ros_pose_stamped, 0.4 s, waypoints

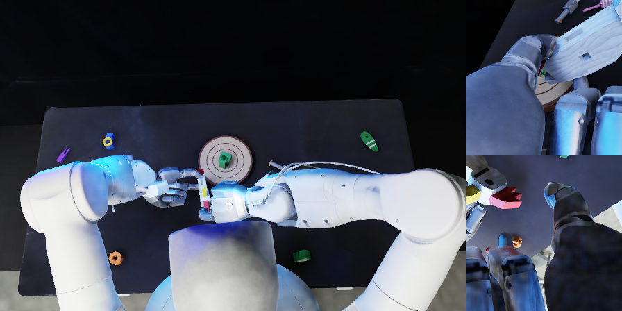R 322 29 199, 30 19 -93, -9 -97 -23, 58, tips -53 -61 203, -52 -131 203, -26 -75 100, -5 -78 94, 13 -85 83. L 425 90 113, 14 -99 -10, -37 4 -93, 33, tips -44 76 196, -46 121 198, -25 76 99, -4 79 94, 15 84 84. Camera 67 -8 1231, 36 0 -93, -1 -100 -1
right_pose: {position: {x: 0.3223, y: 0.0292, z: 0.1989}, orientation: {x: -0.981, y: 0.063, z: -0.145, w: 0.108}}
right_gripper: {position: 0.0580}
right_thumb: {thumb_x: -0.0534, thumb_y: -0.0609, thumb_z: 0.2033}
right_index: {index_x: -0.0518, index_y: -0.1306, index_z: 0.2034}
right_middle: {middle_x: -0.0257, middle_y: -0.0754, middle_z: 0.1000}
right_ring: {ring_x: -0.0047, ring_y: -0.0780, ring_z: 0.0938}
right_little: {little_x: 0.0134, little_y: -0.0848, little_z: 0.0834}
left_pose: {position: {x: 0.4249, y: 0.0899, z: 0.1127}, orientation: {x: 0.187, y: -0.717, z: 0.667, w: 0.078}}
left_gripper: {position: 0.0329}
left_thumb: {thumb_x: -0.0437, thumb_y: 0.0764, thumb_z: 0.1962}
left_index: {index_x: -0.0457, index_y: 0.1208, index_z: 0.1985}
left_middle: {middle_x: -0.0246, middle_y: 0.0765, middle_z: 0.0994}
left_ring: {ring_x: -0.0043, ring_y: 0.0786, ring_z: 0.0941}
left_little: {little_x: 0.0148, little_y: 0.0842, little_z: 0.0840}

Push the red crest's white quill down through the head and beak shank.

right_pose: {position: {x: 0.3175, y: -0.0146, z: 0.1977}, orientation: {x: -0.979, y: 0.162, z: -0.055, w: 0.115}}
right_gripper: {position: 0.0598}
right_index: {index_x: -0.0517, index_y: -0.1303, index_z: 0.2034}
left_gripper: {position: 0.0000}
left_thumb: {thumb_x: -0.0440, thumb_y: 0.0757, thumb_z: 0.1965}
left_index: {index_x: -0.0455, index_y: 0.1202, index_z: 0.1983}
